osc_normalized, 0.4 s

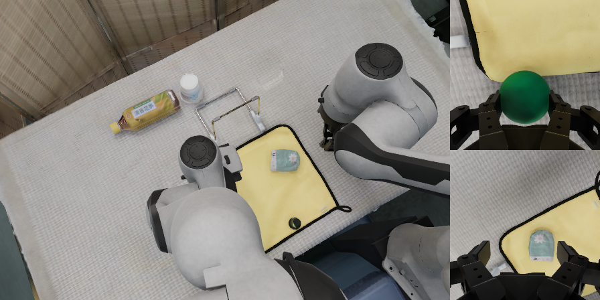R 375 -143 189, 0 -1 -100, -89 45 0, 78. L 402 163 38, -1 0 -100, -99 11 1, 48. Camera 233 195 1018, 23 -12 -97, -44 -90 0

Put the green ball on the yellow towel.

[0.000, 0.000, 0.000, 0.000, 0.000, 0.000, -0.83, -0.100, -0.206, 0.153, 0.000, 0.000, 0.000, 0.80]
